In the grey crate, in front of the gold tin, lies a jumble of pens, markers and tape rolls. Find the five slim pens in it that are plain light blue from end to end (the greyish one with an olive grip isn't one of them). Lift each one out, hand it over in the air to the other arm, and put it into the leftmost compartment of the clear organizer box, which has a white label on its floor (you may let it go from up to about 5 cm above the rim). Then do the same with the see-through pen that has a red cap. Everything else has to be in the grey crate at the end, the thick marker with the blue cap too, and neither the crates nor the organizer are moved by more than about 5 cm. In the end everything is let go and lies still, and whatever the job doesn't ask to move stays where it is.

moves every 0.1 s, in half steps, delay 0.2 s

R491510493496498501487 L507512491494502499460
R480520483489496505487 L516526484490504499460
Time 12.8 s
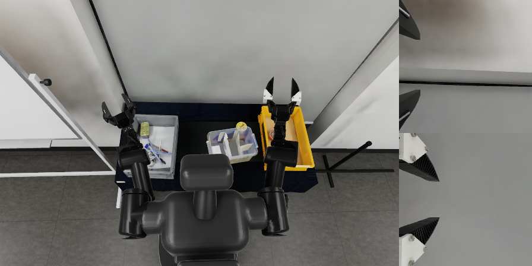C562 R617726449518493598597483481083e593771295 L411736427451487586587497549084e460773291

R456542464479492507489e522496483 L535554466480508495460e473504446
R440556450472490510494e524496483 L549580450471510492460e465502429
R431562442468488512500 L556588441467512493471
R429562440466488512500 L561590440467514493482
R429556440468488512500 L561590438467514491492e474492438
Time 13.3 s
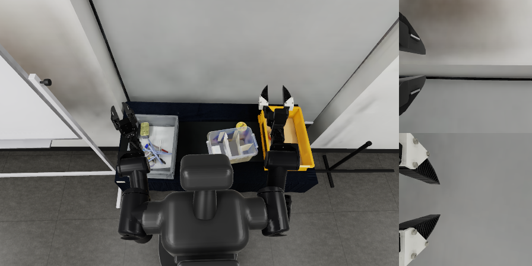C562 R608738441512513598599487490071e595770293 L418749419456504590590501544034e457773282

R427554442468486514500 L561592438465512491500e465490445
R429558442474486515500e536486515 L557590439464514495500
R466526469483494508500 L535550464480508495500
R462548454473494508500e590462522 L533552464480508495500
R442568436462490513500e598454523 L549576450471510492500e475492476
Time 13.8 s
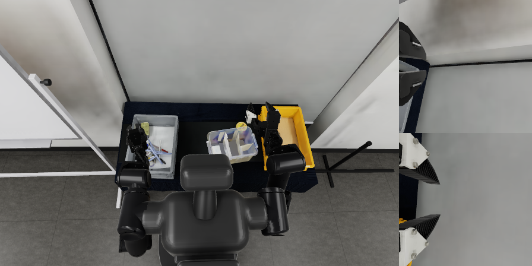C562 R589754427499540592600496503071e596768299 L433773404468535588595506532021e452771268

R422584419451486518500e614442511 L559594437465512491500e473490476
R412600403445484521500e625430501 L555590439467514493500
R408618391437482522500e626424497 L557592439465514493500
R413630385433482521500e611424499 L559592437465512493500
R422628393437484516500e584432503 L559590439467512491500e496500499
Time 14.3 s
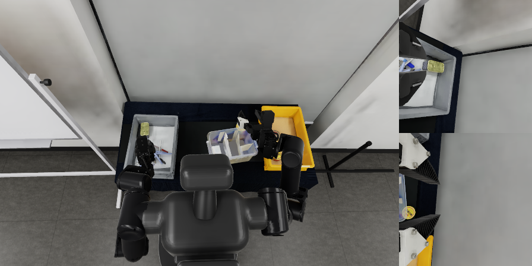C562 R576763419488555582599506511071e610762300 L445793391479559578598507521021e450770264

R434602420454486510500 L559592439465512491500e490500503
R434578439462488509500 L548592440465512493500
R444562450468490510500e523468521 L545574454473510494500
R455550460477492509500e526468518 L538560461478508495500
R477536475485494504500 L528540473484506496500e489500509
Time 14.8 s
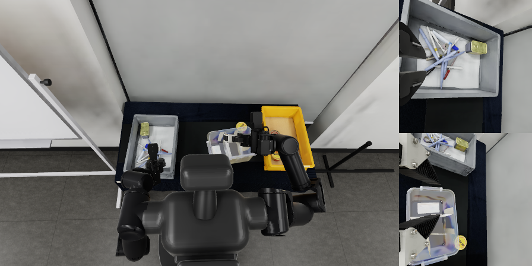C562 R555790396468583546595528517071e625750303 L460818374492582556600505508021e451770265

R480524481490496503500 L516526484490504497500e479498507
R491508493 L501512496
R496502497e507490505
Re508490503
hold
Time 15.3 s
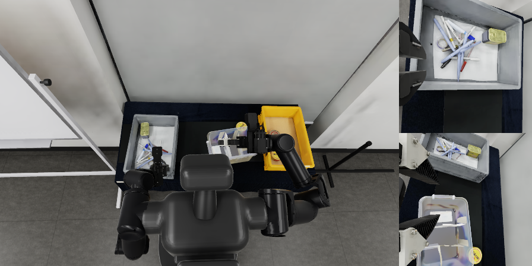C562 R551795392464585539593532517071e628747305 L464824370496587550600502504021e451770266

hold
hold
L499506508498494500500
L496514516496486497500
L491528533491474495500
L482540546487462494500e555514570
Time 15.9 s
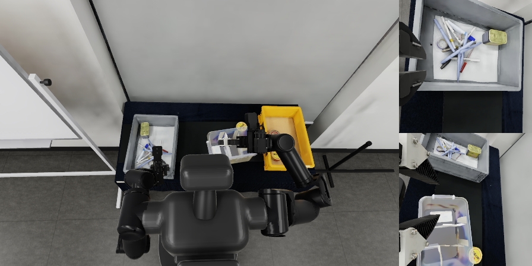C562 R551795392465585539594531517071e629746305 L464824371495587549600502507021e453771268

L484546556487456490500e530508579
L480552556485456490500
L481560552483456490500
L481566554485458490500
L482568542487466494500
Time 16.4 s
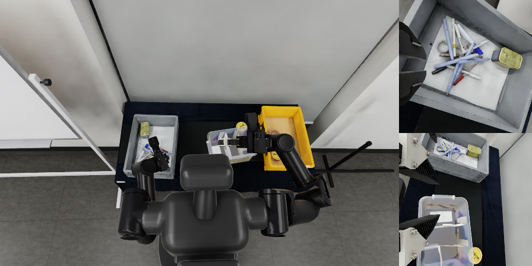C562 R551795392465585539594531517071e629746305 L460836383485593535591499541021e462773284

L488564533491472495500
L493546521493482495500e481492538
L496530512494490497500e474494525
L495512505
L502504500
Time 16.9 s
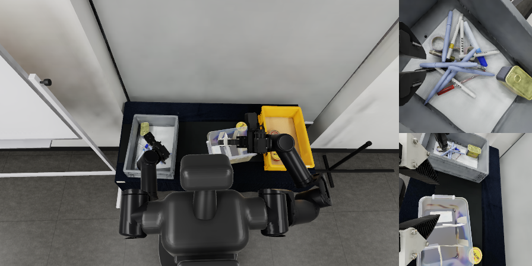C562 R551795392465585539594531517071e629746305 L456850392483596522577499564021e460771299

hold
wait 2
L502522500504500503500
L502538500
L505544491502502502500
L503528494e472498496
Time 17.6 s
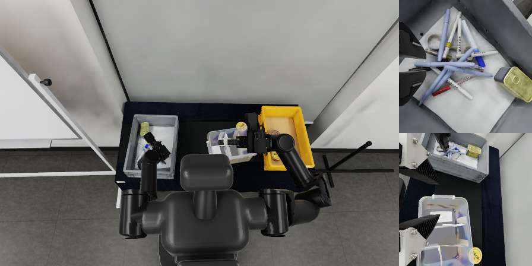C562 R551795392465585539594531517071e629746305 L455853393482596523576499564021e458771300

L501522496e465496503
L494522499
L499518504
L497514504
L497510504e477494509
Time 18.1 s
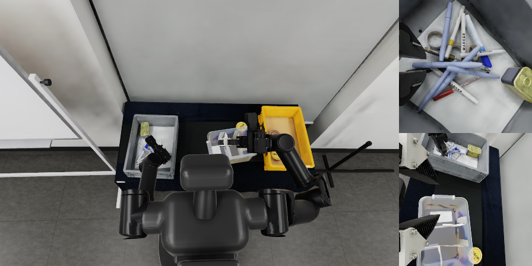C562 R551795392465585539594531517071e629746305 L455861393481595524577499564021e453770301

L500510502e471494508
L496512501
L500514502
L499508504500500502479
L500502502502500502479
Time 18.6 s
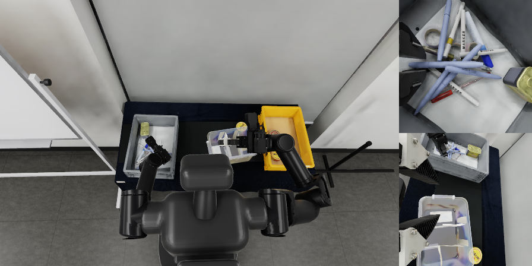C562 R551795392465585539594531517071e629746305 L455863393481595524577499564021e450769303

L504500501502500500487e484496502
L504502499500500498492e483496504
L498500500500502502492
L500500500500500500492
hold
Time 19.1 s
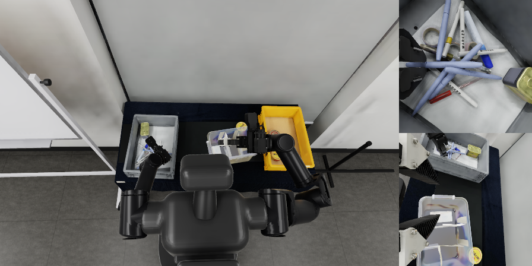C562 R551795392465585539594531517071e629746305 L454864394480595524577500564009e449769303

hold
hold
hold
R487504494499498504465 L500494498
R473506490499496508465 L500488498
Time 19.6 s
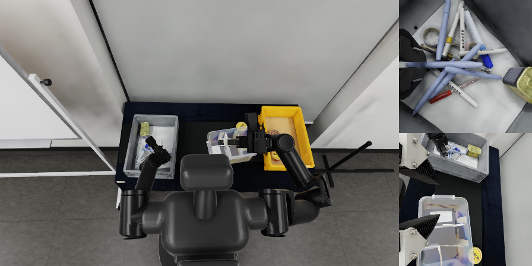C562 R551795392465585539594531517071e628746304 L455864394481595524577499564009e449769303

R443516476498492516471 L502472498
R420522467497490522485 L503458496
R407526459495490525494e471536476 L505442493502504500492e470498482
R405524459494490527500e467538475 L508434487502510500492e461496477
R403528457497488526500 L516428470504528503492
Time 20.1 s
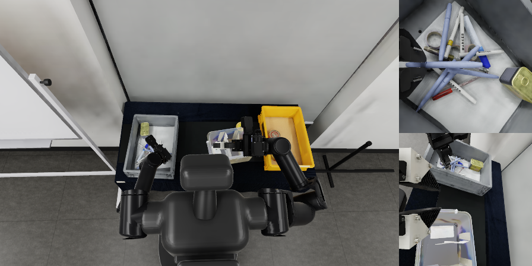C562 R535798387450579535586545523037e623752301 L455855392481595524577499564009e445769299

R403530457497488526500 L528426455504540503492
R403528459494490527500 L526434445503544504492
R404528461494490527500 L529438447505546505492
R407528459495488525500 L528442445503544504492
R407528457495488525500 L527444447503544504492
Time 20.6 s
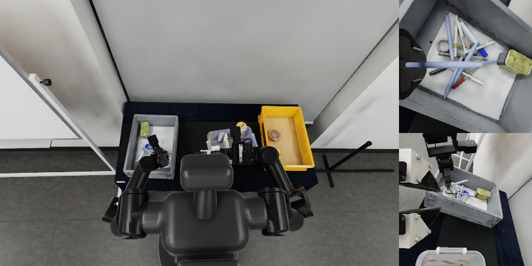C562 R513803378430566527572563530037e614761295 L460839383486594531592500539009e434767291

R422524465495492522500 L520452456504538503492
R436522469494494517500 L519460464504530503492
R456514480496496512500 L513472478502520502492
R474510486497496508500 L510482485500512500492
R489506492 L503492492
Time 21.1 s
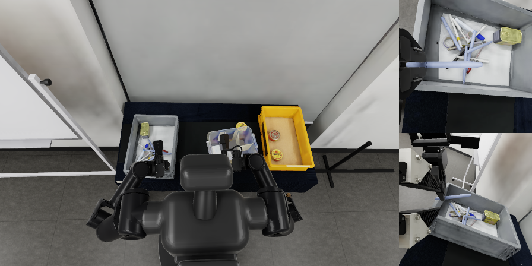C562 R493808370417552519556576533036e604767291 L465827372495593537600503508009e422761284

R496504497
hold
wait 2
R488500511500502500500 L502498502499504494492
R481502522502504500500 L503496504498506488492
R464502546504508503500 L502488514493512475492
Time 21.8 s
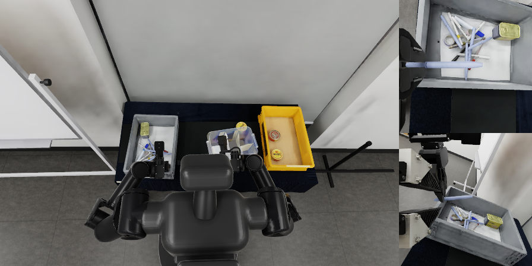C562 R490809369416551518554578533036e602768292 L467826370499593536600500503009e419759285

R449502562503510504500 L507482519489516462492
R437502562501510506500 L496478528489516460492
R435506560501510504500 L500478526490518458492
R444512539 L499480524491516462492
R453514522e486496530 L497484524490512466492
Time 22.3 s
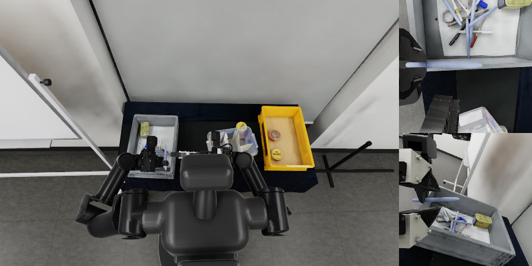C562 R480811382416548526554578530036e594770296 L471823372531591526595470490009e413754290

R464518513e498494528 L498490518493508477492
R471518508 L496494514496506487492e482476526
R481516504 L501498504499504494492e482476516
R485508504 L496502503
R492504503500500502464e515494512
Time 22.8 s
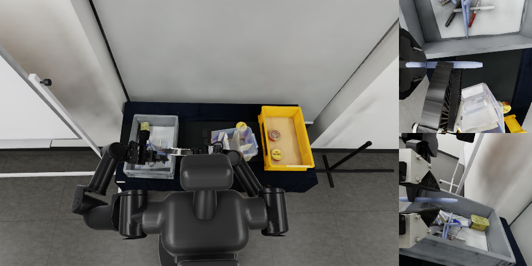C562 R470814387416547527554579530036e589770303 L471819376554583517584448483009e409749298

R496500501500500502464e520492513
R503506496500500498471
R499502496500500500489 Le494492503
R499498496500498500492 Le494492503
R499498496500498500492
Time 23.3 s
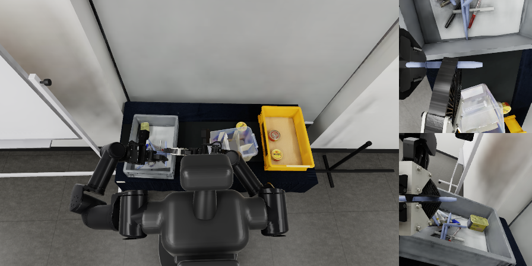C562 R468815388416547528554579530009e590769305 L471819376554583517584449483009e408747298

R499498496500500500492
R499498496
L500498502500500500514
L500498502500500500509
L494492499500498500507
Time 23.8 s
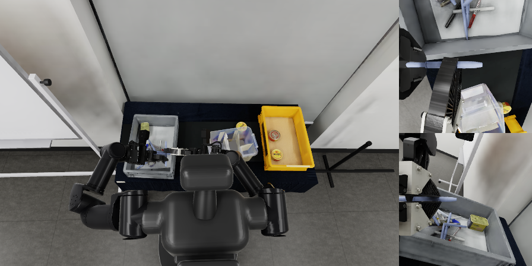C562 R468815388416547528554578530009e590769305 L471819376554583516584449483009e407746299

R501504504e513494510 L489486494
R519504511501500496492e524490515 L474480500500496502500e478474497
R540506516499500492492 L458476509499492504500e474470497
R578504533498502484492 L451512532498482512500
R607502543499502480492 L454542554498474514500
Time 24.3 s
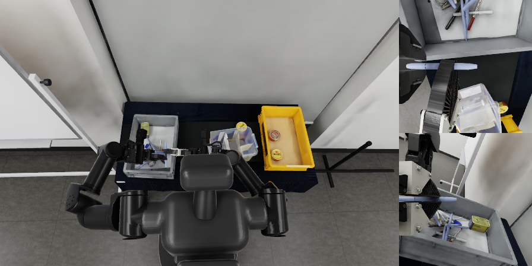C562 R470815387417548527555578530009e593768306 L468816376553583518585449485017e405744298

R627498558501504476492 L458556557498470512500
R633500558500504474492 L456558557498470514500
R630496556499502476492 L456558555496470514500
R631498558499504476492 L458556559498470514500
R634502554500504474492 L458558559498470514500
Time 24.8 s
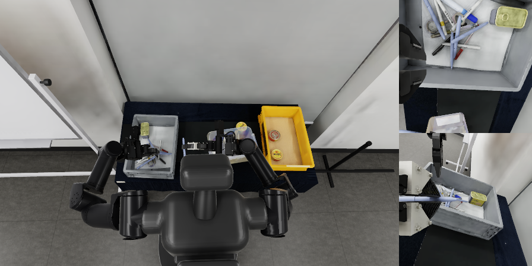C562 R497817396428564525569567528009e603761313 L455827390536589528591460508017e409747301

R634502552500502474492 L462560557496472514500
R633510544499504476492 L466562554496472514500
R630516538499504476492 L473564553498470512500
R608522521499502478492 L482558542499476510500
R591522514498504482492 L488548533497482510500
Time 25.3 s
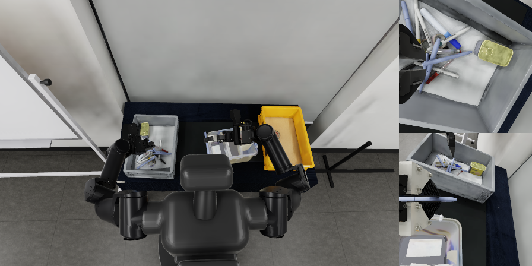C562 R530819406444579525583550526009e613751321 L445842406516593534590472533017e420753310

R560518506498502488492 L491530523499488506500
R542512506499502492492 L496520514499492504500
R519502507e516484502 L497512504
R509500505e512488502 L502504500
R504500503
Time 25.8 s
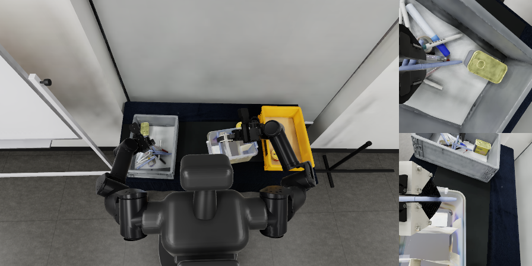C562 R547824408454586524588540525009e617746323 L442851413506593535587478545017e428755316

hold
R501498504
R501498504
hold
hold
hold
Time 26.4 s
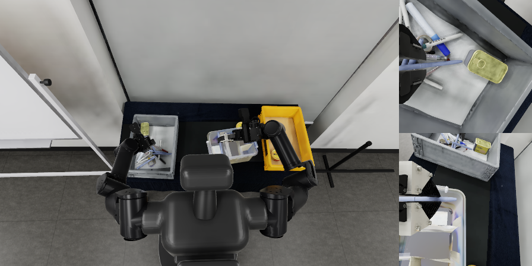C562 R547823408455586524588540525009e618745323 L442851413505593535587478545017e429755317

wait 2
R502514500 L504508503493496509500
R502528500 L505516507487494520500
R503536496 L516520514487494520500
R499532496 L508522513489494519500
R497522496 L503514508492496511500
R496510497 L501512504
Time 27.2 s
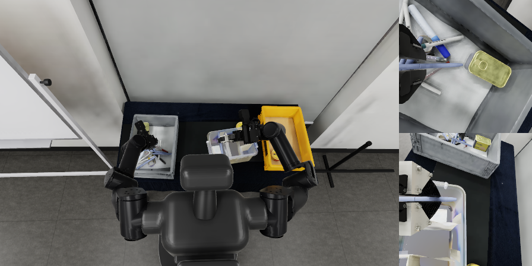C562 R548829409455586525589540524009e618745322 L443855414490596526586496550017e436755324

R496504497 L496514503
R496502497e508492501 L499516504
R496502497e508492501 L501514504
L501512506
L499514504
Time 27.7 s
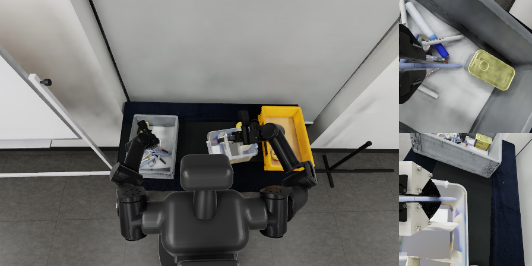C562 R547830408455586525589540524009e618745322 L442858415488596524586498551017e441753329

L499508504
R496500499500500500518 L500502502500500500483
R498500500500500500518 L502500502502500500483
R500500500500500500515 L504500501502500500490
R502500502500500500508 L502502498500500500492
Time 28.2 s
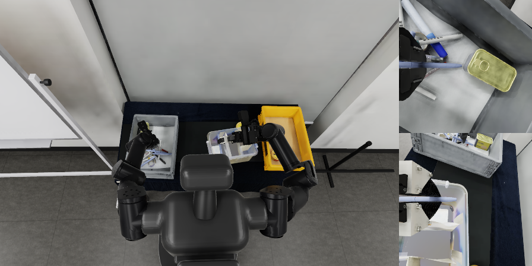C562 R547830408455586524588540524014e619745322 L442860415488596524586498551010e443751332

L498502500500500500492
L500500500500500500492
hold
hold
R498482500 L502494498
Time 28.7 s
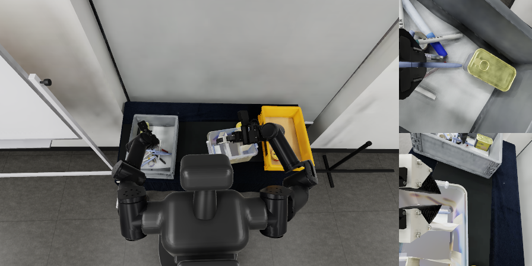C562 R547830408455586524588540525025e619745323 L442860416488596525586498551008e443752331

R496464499 L502486498
R476428495501500504511 L500468498
R462404485503498506511 L501454496
R427428458502496518509 L510438483504506501493
R404464435500494526500 L520426468506510501493
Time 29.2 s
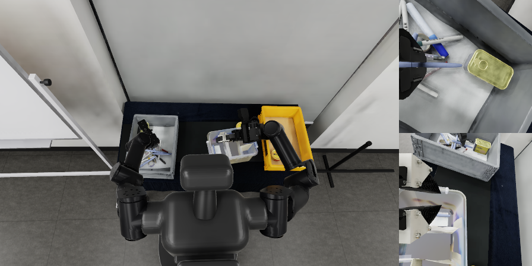C562 R545821407454585524588541524029e619745322 L443856415487596524586499551008e440754327

R394492415498492528500 L539434435512520504493
R392492415500492528500 L552442410515530506493
R394492417500494528500 L561454391515534506493
R392492415498494530500 L561452393515534506493
R394492417498494528500 L556452397515532506493
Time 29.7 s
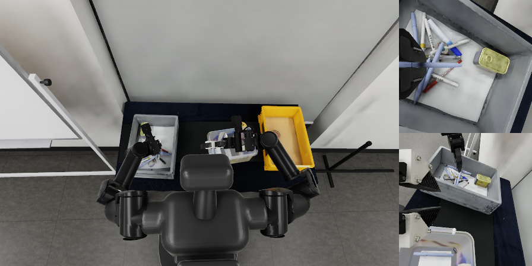C562 R520812391435572523575559529035e620751312 L450840400488593534593499536008e427759306

R398492420500494528500 L556452399515532506493e463488402
R410492431501494524500 L548460412513528506493e472486422
R427498440497496520500 L540468427510522503493
R451494461498498514500 L525478453508514503493
R470498472499498508500 L518486470504510503493
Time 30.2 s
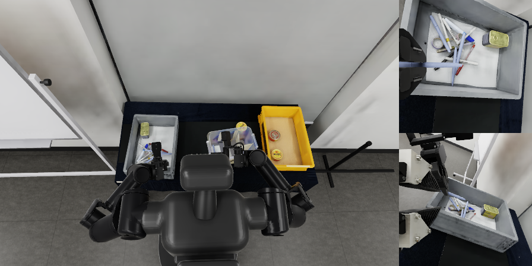C562 R495810372418554519557576532035e615759299 L464827375494587550600502508008e416757282

R484496488 L510494485
R493498493 L503498496
R496496499
R496498499
R496498499
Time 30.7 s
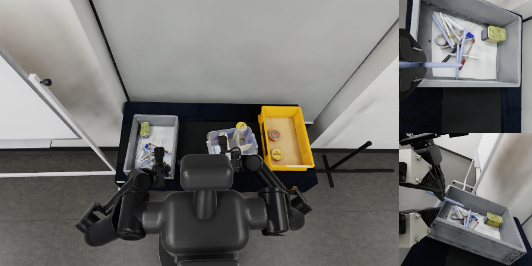C562 R491810369416551518554578532035e613761296 L466826371495586551600503504008e413755278

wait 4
R493500507 L500498502505500495493
R486500516502502500500 L501496504508502489493
R471504534502506502500 L503492508515502478493
R457506547501510504500 L506486515524504469493
R448506554503510504500 L503486510527504465493
R444506555503510504500 L503488510527504465493
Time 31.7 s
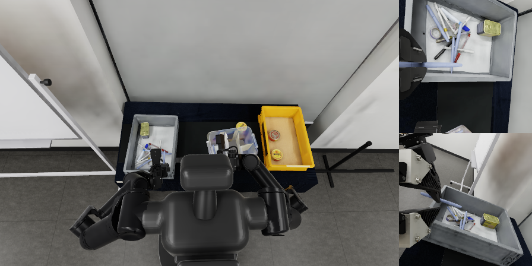C562 R485810375416549522554578531035e608764298 L468824373510578561599487500008e410751272

R452508542502506502500 L499492510525504465493
R458510527 L501492510525504465493
R467514520500502500500 L494492511522502471493
R470514516 L497494510520502472493
R473516508 L495496509515500480493
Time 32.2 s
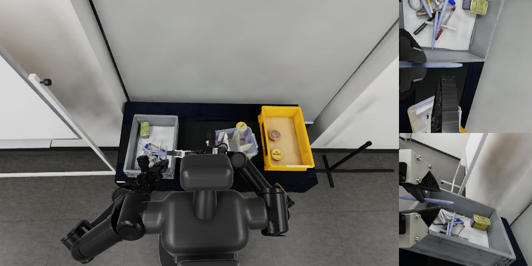C562 R475812384416547527554579530035e598767302 L471819377535556575590459489008e408746263

R475514509 L493502505508498489493
R483510506 L495500505505500495493
R489504505 L496500503
R496502503500500500464 L497500504
R497500504500500500464 L499496504
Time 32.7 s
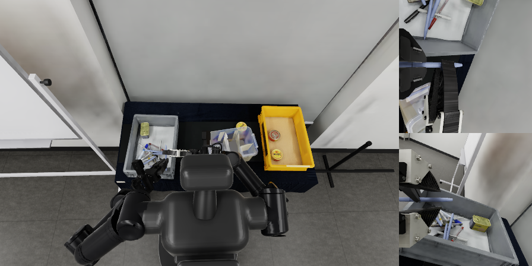C562 R469815386416547527554579530035e593768305 L471819378543544579584448483008e411748260

R500502502500500500472 L499496504
R500500500500500500489e509496505
R498500500500500502492e509496505
R500500498500500502492
R500500498500500500492
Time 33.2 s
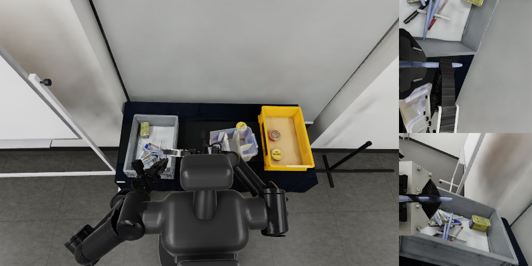C562 R468816386416547527554579530009e593768306 L471818378542543580584449483008e411748260

hold
L500500500500500500514
L500500500500500500511
L493494489500500500508
L489490480
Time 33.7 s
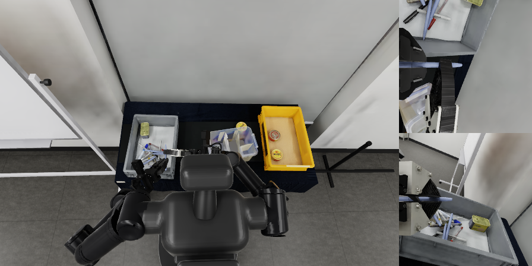C562 R468816386416547527554579530009e594767306 L471818378542543580584448483016e411747259

R519500511501500496492 L474494480490490501500
R534500517499500494492 L465498487482478498500
R576500538500502486492 L468508512476470497500e513510492
R606500551499502480492 L471522532470464496500
R627498564499504476492 L475518547471462494500
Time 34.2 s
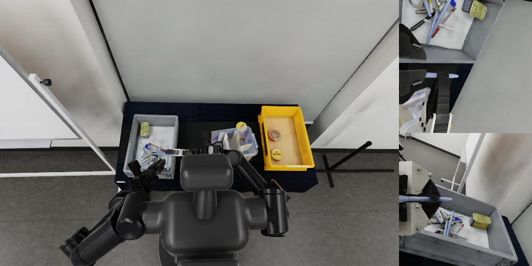C562 R475816388418552526558576529009e597765309 L464819376531553579584447502017e411747258

R628496566500504474492 L475516551473464494500
R631500562500502474492 L475518551473464494500
R631498564499502476492 L473522549471462494500
R633502562500502474492 L477522549471462494500
R633502560500502474492 L477524549471462494500
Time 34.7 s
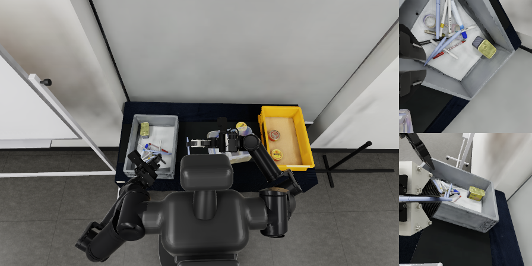C562 R506817401432569525573562527009e608756318 L457825387507573568573449546017e421758267

R631508548500504474492 L475524547471462494500
R630516540498504473492 L475526547471462494500
R608522521497502479492 L474528545470462496500
R591524514498502482492 L476530541470462496500
R560522502498500488492 L477534535471462494500
